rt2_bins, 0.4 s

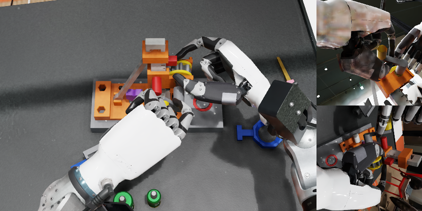R 404 -35 167, 22 96 -16, 97 -21 7, 24, tips 11 85 182, 0 125 182, -11 82 116, -28 85 117, -46 87 119. L 355 -19 155, 81 -48 -34, 17 75 -64, 10, tips 6 -89 181, -4 -117 177, -16 -83 118, -33 -83 117, -51 -87 118. Camera 94 36 769, 39 -5 -92, -14 -99 0

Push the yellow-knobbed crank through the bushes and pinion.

0 128 129 128 129 129 127 204 128 128 128 128 127 128 128 128 128 128 128 128 128 128 128 131 130 129 128 127 131 255 128 128 128 128 128 128 128 128 128 128 128 128 128 128 128
